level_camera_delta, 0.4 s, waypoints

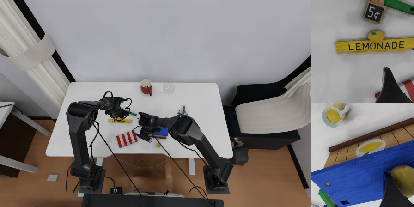R -33 996 428, 12 97 22, -90 1 44, 28. L -239 981 503, 2 99 16, 100 -1 -7, 29. Camera 1090, -1 85 52, 100 1 0

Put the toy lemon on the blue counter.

R500501499501501500517 L500500500500500500501
